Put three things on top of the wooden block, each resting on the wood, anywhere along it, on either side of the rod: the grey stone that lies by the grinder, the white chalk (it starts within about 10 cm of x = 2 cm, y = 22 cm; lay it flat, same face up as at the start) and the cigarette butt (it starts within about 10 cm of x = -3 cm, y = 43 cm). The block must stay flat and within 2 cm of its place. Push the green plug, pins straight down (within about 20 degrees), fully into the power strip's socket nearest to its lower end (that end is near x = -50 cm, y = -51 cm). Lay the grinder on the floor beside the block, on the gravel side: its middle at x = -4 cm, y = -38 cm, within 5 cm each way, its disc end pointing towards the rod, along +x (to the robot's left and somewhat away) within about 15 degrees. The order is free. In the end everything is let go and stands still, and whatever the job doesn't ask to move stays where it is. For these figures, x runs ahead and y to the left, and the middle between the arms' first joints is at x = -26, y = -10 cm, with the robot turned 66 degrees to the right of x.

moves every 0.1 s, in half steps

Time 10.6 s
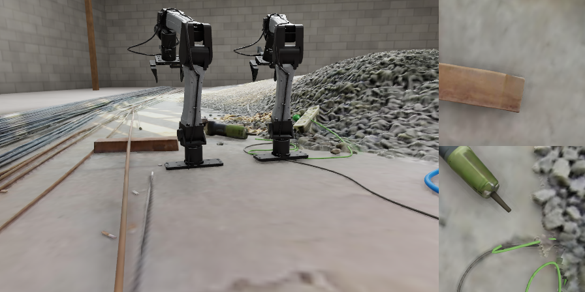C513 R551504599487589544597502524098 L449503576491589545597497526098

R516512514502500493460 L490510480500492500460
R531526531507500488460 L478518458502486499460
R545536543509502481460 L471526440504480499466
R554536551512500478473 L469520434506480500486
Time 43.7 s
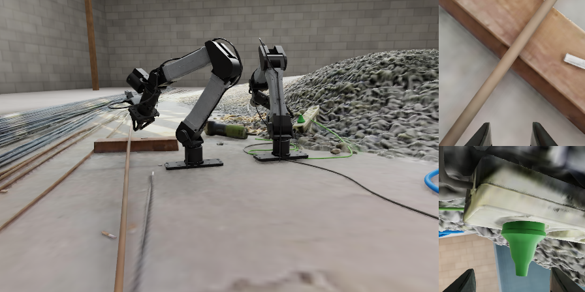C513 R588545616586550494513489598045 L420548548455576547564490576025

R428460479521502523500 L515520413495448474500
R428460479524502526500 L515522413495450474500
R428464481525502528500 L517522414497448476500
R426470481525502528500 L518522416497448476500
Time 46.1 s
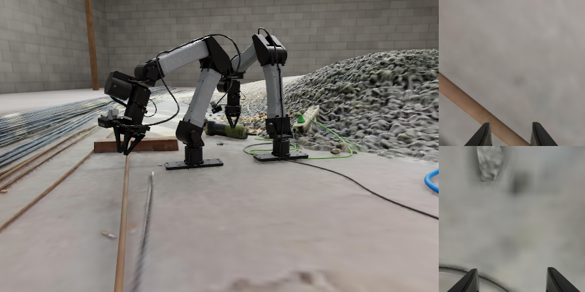C513 R518555597499600500516500599041 L426555475470593478418487556025

R418500496506496538500 L507492413496446495500
R425512500507496533500 L509492412496446493500
R443516505509500524500 L511494414496448493500
R458514512509502518500 L513496413496448493500
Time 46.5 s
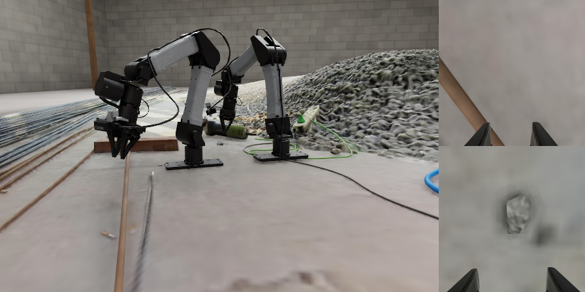C513 R508559594484599497512505599041 L427555462479593471406490533025

R472504518510502512500 L513496413496448493500
R480496518510502507500 L516498415496448493500
R486492516510502506500 L516496415496450493500
R489490513509502504500 L518498416496450493500
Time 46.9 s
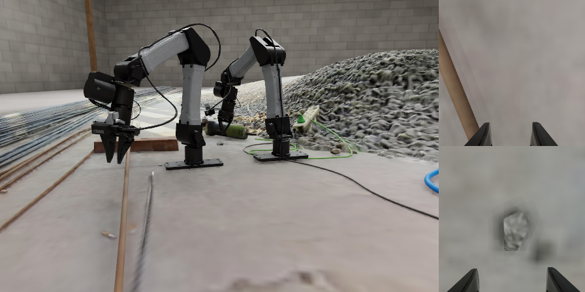C513 R506561595480598498512505599041 L428555447490593465401492507025

R493490510509502502500 L518498416495450491500
R493488510509502502500 L520500417497452490500
R494490508506502500500 L521502419497452490500
R498490507506502500500 L526504422499452488500
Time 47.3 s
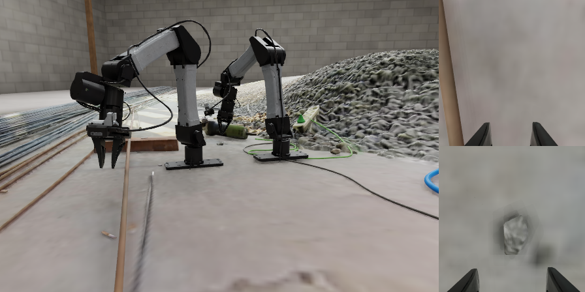C513 R505561595479598498512504599041 L428555433498592461401492485025

R500490506506502500500 L529506427500452485500
R502490508 L530508429500452485500
R502490506 L532508431500452485500
R501492504 L535508432500452485500
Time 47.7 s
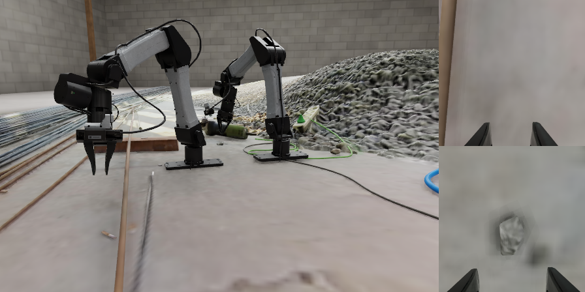C513 R505561595480598500513503599041 L429555422507591460406493466025

R501492502 L535510434502452485500
R500496500 L538512435501454483500
L539512437503454482500
L539514439503454482500
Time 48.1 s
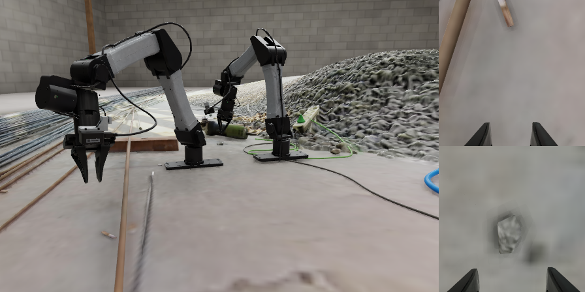C513 R505560596479598501513502599041 L430555407518590459417492445025

L540514441503454482500
L541516445503454481500
L540516472507466481500
L542522480509470481500
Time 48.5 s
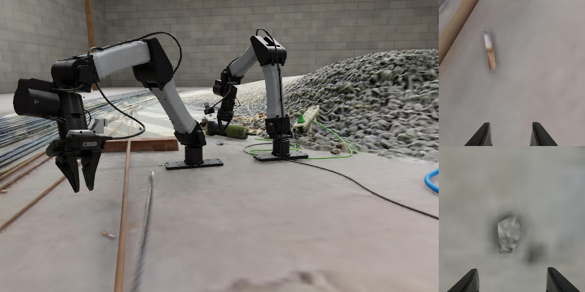C513 R505560596479598501513502599041 L430555395526588460427490432025

L542524486511474480500
L539526477509474481500
L539528489510480483500
L540532503512484482500
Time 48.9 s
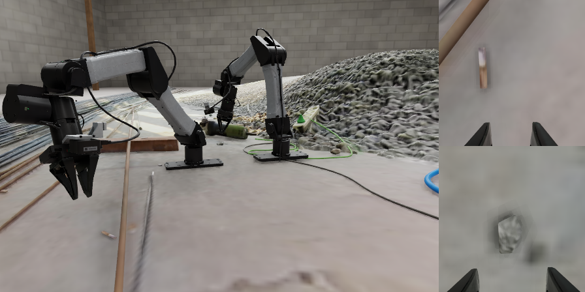C513 R505560595480598501513502599041 L432557390532587463435491424025

L538532510514488484500
L533532505512490484500
L532536503512492484500
L533536505512492484500
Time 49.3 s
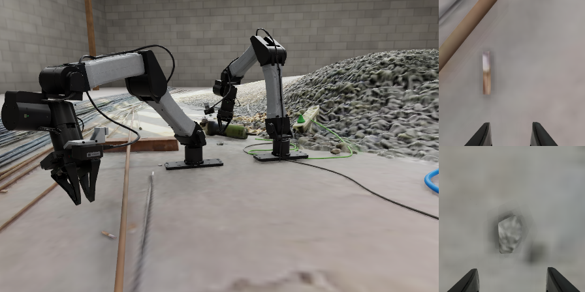C513 R505560595480598501513502599041 L433559389534587465437493422025

L532534503510492485500
L530532502510492485500
L530528504510492485500
L529524506511494487500
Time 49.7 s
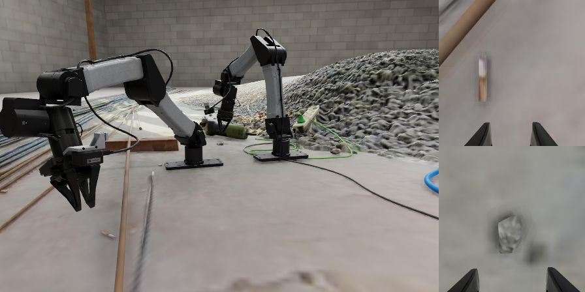C513 R505560595480598501513502599041 L434561387535587466439493421025

L529522513511494487500
L529518515511496487500
L527518515511496487500
L527518515511496487500
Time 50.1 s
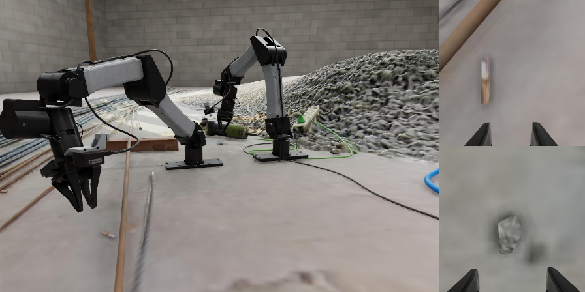C513 R505560595480598501513502599041 L435562387536587467439495421025

L522518512509496487500
L517514510507498490500
L508504506505500495500
L503496503
